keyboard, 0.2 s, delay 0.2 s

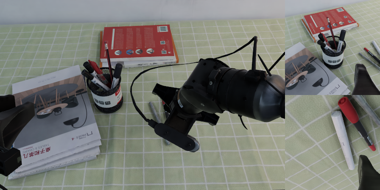R 69 464 319, -7 90 43, -87 -27 42, 21. L -174 251 181, 37 42 83, 91 0 -40, 26. Camera 558, -2 78 62, 100 3 0

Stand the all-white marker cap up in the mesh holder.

R> d1 f7 q4 l3 x1
